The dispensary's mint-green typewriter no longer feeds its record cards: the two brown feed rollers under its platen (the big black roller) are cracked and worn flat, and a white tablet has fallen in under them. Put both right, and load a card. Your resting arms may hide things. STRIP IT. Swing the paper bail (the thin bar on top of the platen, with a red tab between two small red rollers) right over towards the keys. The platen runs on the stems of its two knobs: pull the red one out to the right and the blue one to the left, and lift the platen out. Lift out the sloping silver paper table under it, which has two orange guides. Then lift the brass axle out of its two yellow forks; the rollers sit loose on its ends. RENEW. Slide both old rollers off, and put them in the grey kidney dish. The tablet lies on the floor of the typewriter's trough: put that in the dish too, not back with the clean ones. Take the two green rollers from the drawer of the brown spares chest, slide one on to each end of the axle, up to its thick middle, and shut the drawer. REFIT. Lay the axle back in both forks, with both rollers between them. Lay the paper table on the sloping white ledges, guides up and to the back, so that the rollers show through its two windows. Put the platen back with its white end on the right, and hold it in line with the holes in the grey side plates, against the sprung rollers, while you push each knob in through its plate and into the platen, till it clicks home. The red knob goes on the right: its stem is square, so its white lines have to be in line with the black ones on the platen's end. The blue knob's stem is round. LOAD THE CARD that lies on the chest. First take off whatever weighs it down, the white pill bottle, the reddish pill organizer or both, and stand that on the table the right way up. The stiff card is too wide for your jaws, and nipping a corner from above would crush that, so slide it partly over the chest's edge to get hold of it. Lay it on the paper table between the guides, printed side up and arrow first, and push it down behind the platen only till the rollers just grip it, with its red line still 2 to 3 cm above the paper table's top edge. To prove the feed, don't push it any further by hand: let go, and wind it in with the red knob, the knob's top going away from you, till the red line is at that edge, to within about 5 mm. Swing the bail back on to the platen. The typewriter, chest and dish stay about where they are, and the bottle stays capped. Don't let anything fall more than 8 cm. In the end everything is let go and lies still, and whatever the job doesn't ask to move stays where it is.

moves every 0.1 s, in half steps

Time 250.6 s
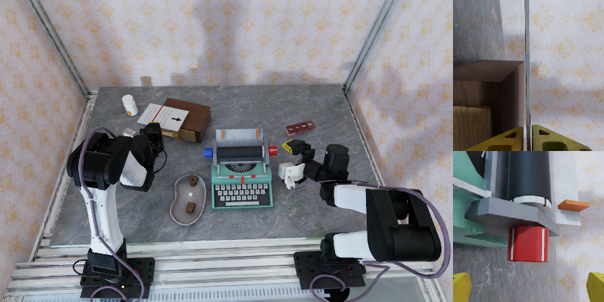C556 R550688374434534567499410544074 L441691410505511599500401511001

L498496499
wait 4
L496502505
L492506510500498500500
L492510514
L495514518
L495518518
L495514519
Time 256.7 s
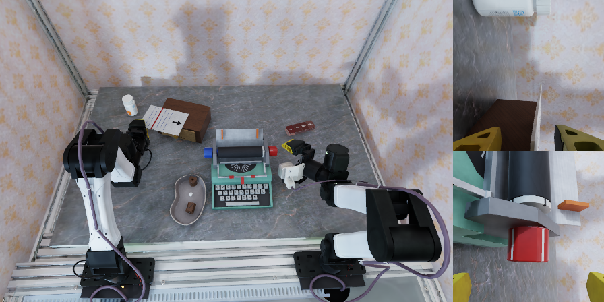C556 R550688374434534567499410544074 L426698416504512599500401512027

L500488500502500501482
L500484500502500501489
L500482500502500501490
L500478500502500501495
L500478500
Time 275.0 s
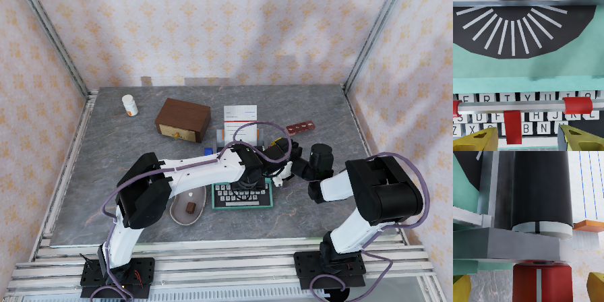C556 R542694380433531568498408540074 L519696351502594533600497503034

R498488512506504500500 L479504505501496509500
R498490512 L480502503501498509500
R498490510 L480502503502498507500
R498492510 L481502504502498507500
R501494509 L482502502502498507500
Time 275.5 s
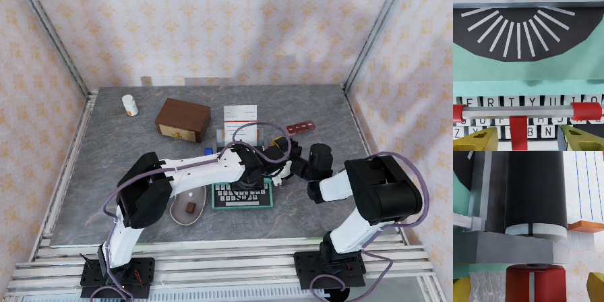C556 R542693381434529569498407538074 L518697352500594533600498503034

R500496504 L489498502
R501498503 L492498499
L493500497
L493500495
L495500496
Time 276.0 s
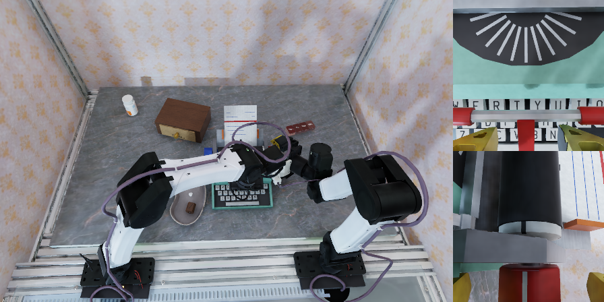C556 R542692382435529570499407537074 L517697352499594534600500504034

L497500497
hold
hold
hold
hold
R500500500497500501460
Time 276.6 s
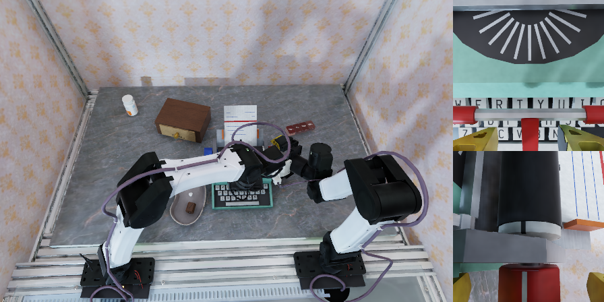C556 R542692382435529570499407537065 L516697352498594534600501504034

R498500499497500501460
R499500497497500501464
R499502497498500499484
R499502497498498499485
R499502497498498499486
R499502497498498499486
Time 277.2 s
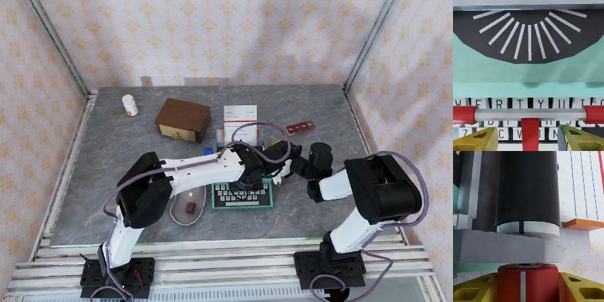C556 R542692382435529570499407537035 L516697352498594534600501504034

R499502497487498499490
R499502497475498499490
R497504497462498498490
R498506495455500500490
R500506496453500499490
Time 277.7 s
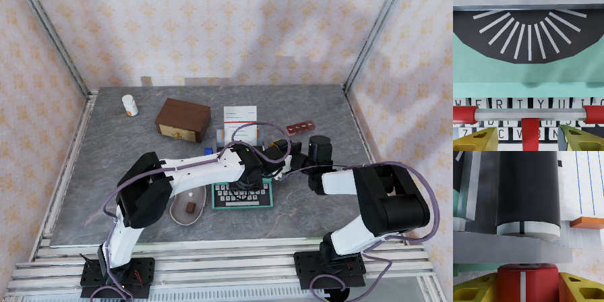C556 R542692382435541564498415552035 L516697352498594534600501504034

R501506496452502501490
R501506496454500502490
R501506496455502500490
R501504496455502500490
R501504496455502500490
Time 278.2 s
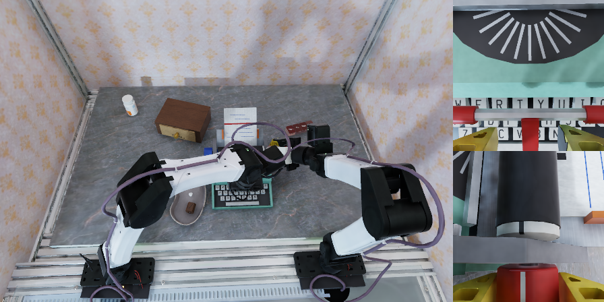C556 R542693382436558550498433574035 L516697352498594534600501504034

R501504496455500500490
R501504496454500502490
R500504494456500502490
R498504493455500504490
R498502493455500504490
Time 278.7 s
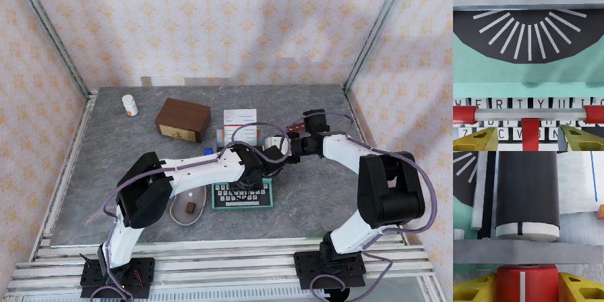C556 R542693381437571532496456590035 L516697352498594534600501504034

R498502493455500506490
R498502493455500506490
R498502493455502506490
R498502493455502506490
R498502493455502506490
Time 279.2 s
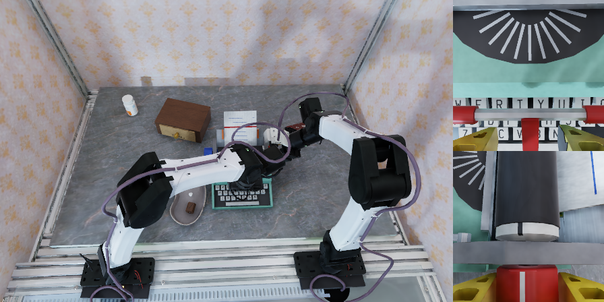C556 R542693381439578512496482598035 L516697352498594534600501504034

R498500493455502506490
R498500493452502507490
R498500493454502508490
R498500493454504508490
R498500493467504509490
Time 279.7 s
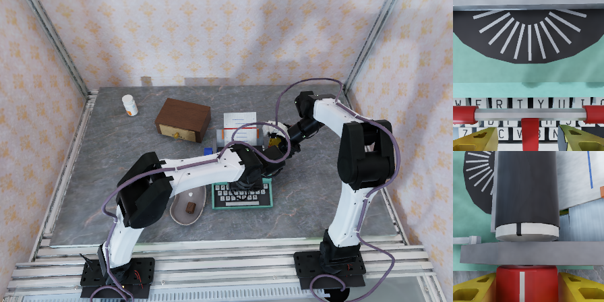C556 R542693380440579490497510599035 L516697352498594534600501504034

R500500496479504509490
R500500496488504508490
R498500499492504510490
R498500499492504510490
R498500499492504510536 L500498500500500500495
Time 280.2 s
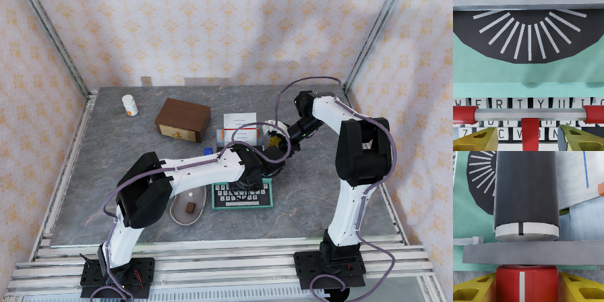C556 R542693380439578488497513599040 L516697352498594534600501504034

R498500499493502508536 L500498500500500500495
R499500497496500505524 L500498500500500500495
R497504490 L500498500500500500495
R498504489 L500498500500500500495
R501506487 L500498500500500500495
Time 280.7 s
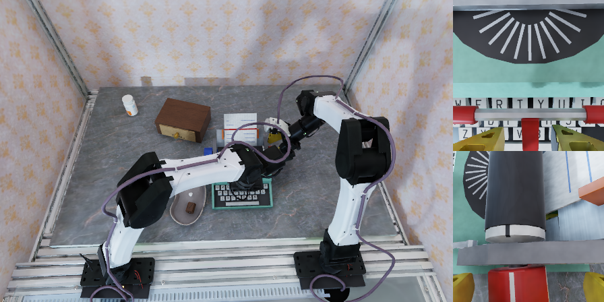C556 R542693381436576489498514599069 L516697352498594534600501504025

R501506487 L500498500500500500495
R501506487 L500498500500500500495
R500506489 L500498500500500500495
R502506490 L500498500500500500495
R503506493 L500498500500500500495
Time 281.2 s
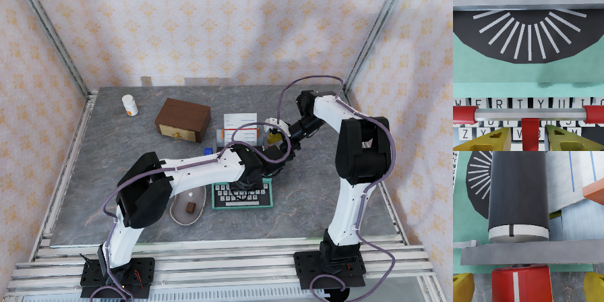C556 R542693381436576488498515599069 L516697352498594534600501504017

R502504494 L500498500500500500495
R502504494 L500498500500500500495
R501504496 L500498500500500500495
R503504497 L500498500500500500495
R503504499 L500498500500500500495
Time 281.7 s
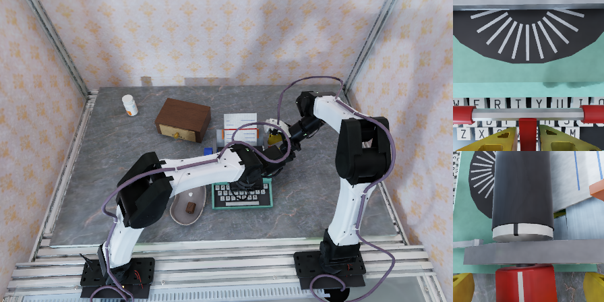C556 R542693380436576487498515599069 L517697352499594534600500504009

L498498499500500500495
L498498499500500500495
L498498499500500500495
L499476502504500501509
L500454504508502501500
L499436519513500501500
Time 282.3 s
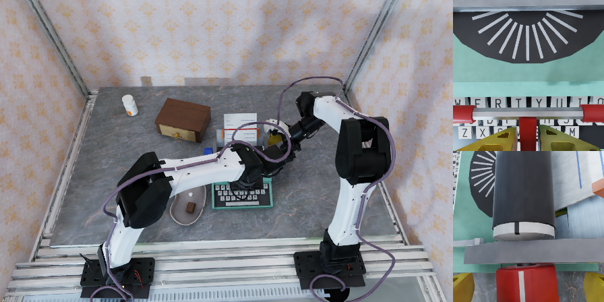C556 R542693380436576487498516599069 L517696352498594534600501504009

L493422536517498500500
L493418551522498500500
L496416561526500499500
R509486504 L495422575528498500500
R519472505 L496428588530498499500
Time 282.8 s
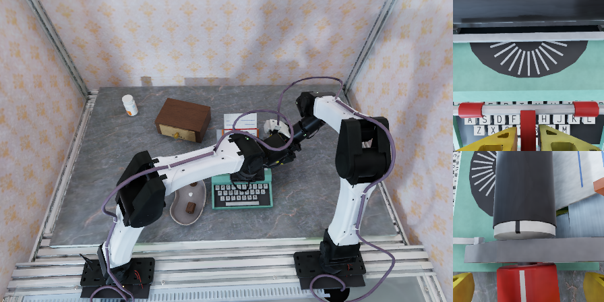C556 R542693379437576486497516599069 L517686356498593538600501503009

R530458505 L495442601532498500500
R539446511 L494460605532498501500
R545442505 L494482605531498503500
R545446496 L495498603528498504500
R535454492 L495508592525496507500
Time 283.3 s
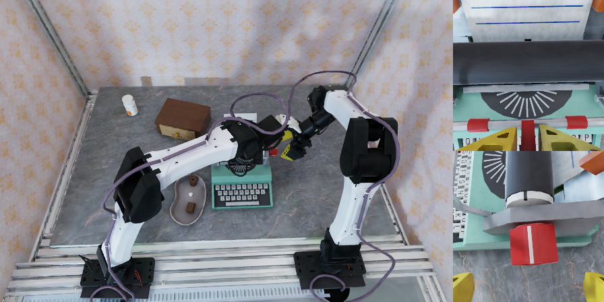C556 R550688380436576485499518598069 L516679367501589546600497502009

R530456488 L495516586525496507500
R527458487 L494524577522494509500
R526458488506500500500 L494528571521496508500
R523458490508500501500 L495532569519494507500
R521458491509500499500 L495534569519494507500
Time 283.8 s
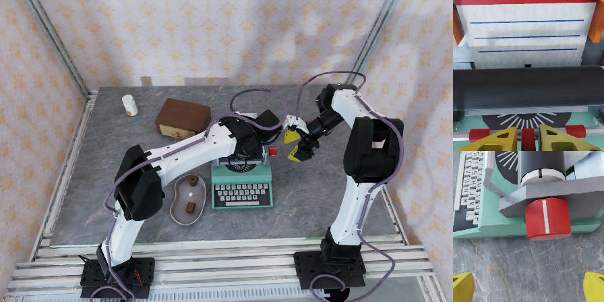C556 R554686377436575483498520598069 L516678372502586550600497501009

R517456489509498499500 L495536564518494509500
R517454489511500500500 L495540558516494508500
R518452487511500500500 L494540554514494509500
R516454491511500500500 L494542554514494509500
R510458491509500499500 L495542552512494509500
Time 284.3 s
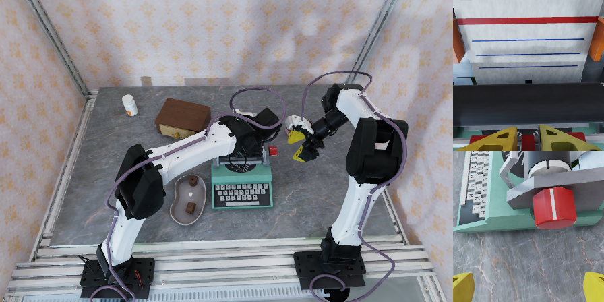C556 R557685376436575483498520598069 L516678375501585553600497502009

R505462493509500499500 L495542545510496508500
R504462495509500499500 L496540539510496508500
R503462497509500499500 L496540537508496507500
R503462497509500499500 L496540537508496507500
R503466499509500499500 L495540536508496507500
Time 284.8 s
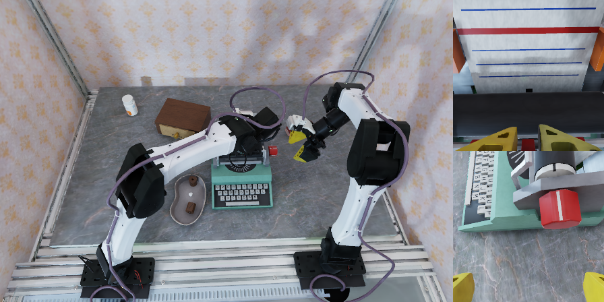C556 R557683375436575484498519598069 L516679378500583556600498503009

R501476503509500499500 L495538530506496507500
R502488505 L497532514502498507500
R500498504 L499524497498500506500
R500502504 L498520493494500504500
R501502503 L497520492494500504500
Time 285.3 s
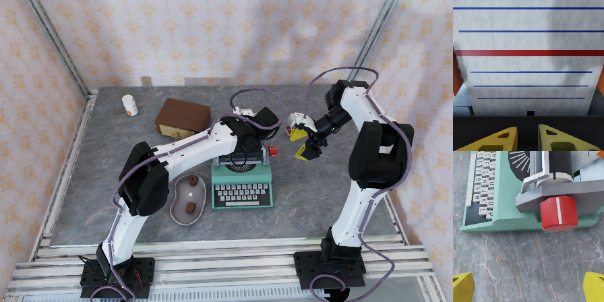C556 R558680375436576486498516599069 L516681382499581559600499504009

R500502504 L498520493494500504500
L497520492494500504500
L498520493494500504500
L497520492492500503500
L497520492492500503500
L498518493493500502500
L499518491493500502500
L498518493493500502500
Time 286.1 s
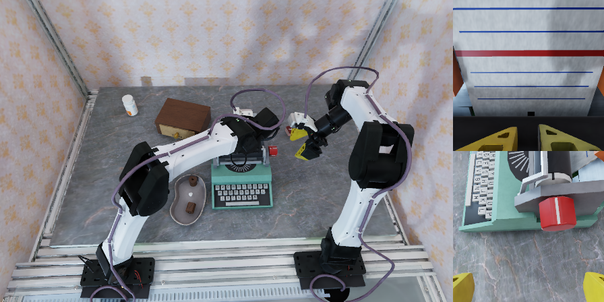C556 R558680375436576486498516599069 L516681382498580560600499504009

L499520491493500502529
L499520491493500502529
L501506492496502500517
L508484490498502495500
L508484490498504495500
L508484490498504495500
L506470500498502495500
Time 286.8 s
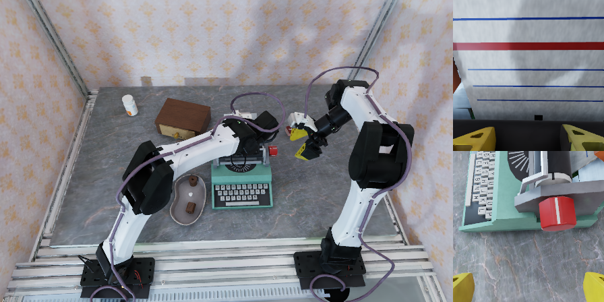C556 R558680375436576486498516599069 L514685382495581558600502505038

L507454509498502495500
L506436517498502495500
L507428531502502494500
L506426496
L505428455
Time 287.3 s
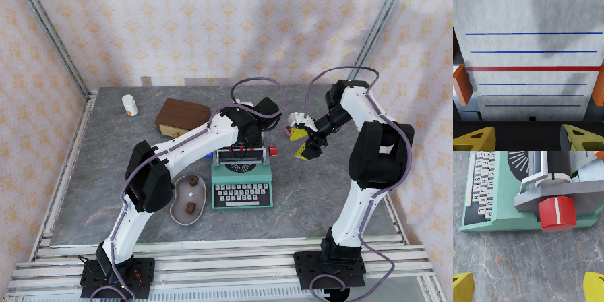C556 R558680375436576486498516599069 L515676383497583556600501504038

L505446453
L508448467506500496500
L505442493511498489500
L503440508514496486500
L502438511514496486500
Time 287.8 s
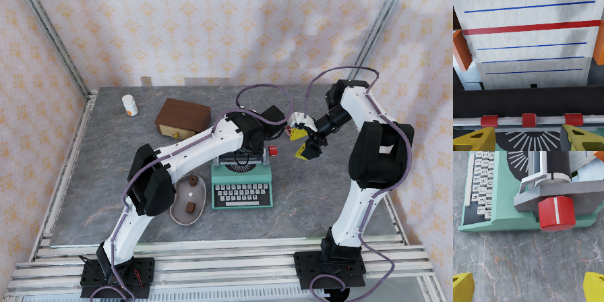C556 R558680375436576487498515599069 L516677376494585552600507501038

L502440511514496486500
L502442511514496486500
L503452510512496490500
L501470509508496495500
L501492509
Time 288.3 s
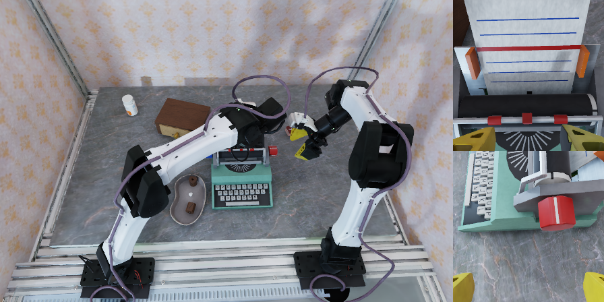C556 R558680375436576486498516599069 L516668377499582557600500503038

L499508504
L499512502
L499512502
L500514500
L500514500
L500514500
L500512500
L500512500
L500512500
L502512501
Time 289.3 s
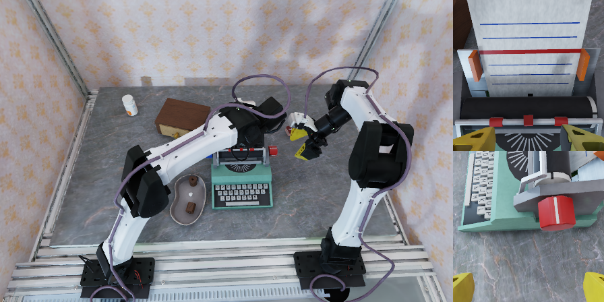C556 R558680375436576486498516599069 L516668377498582558600500503038

L502512501
L502510501
hold
hold
hold
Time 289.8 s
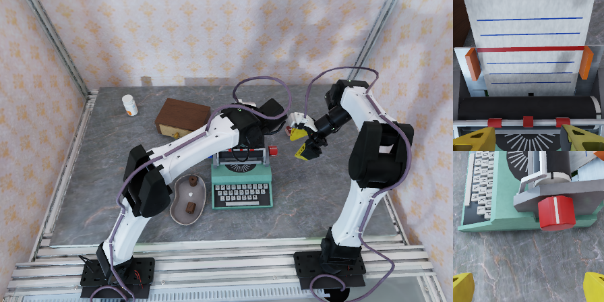C556 R558680375436576486498516599069 L516670377497582557600501503038

hold
hold
hold
hold
hold
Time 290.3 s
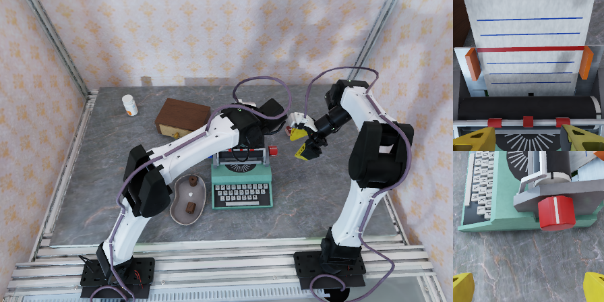C556 R558680375436576486498516599069 L516670377497582557600501503038

done
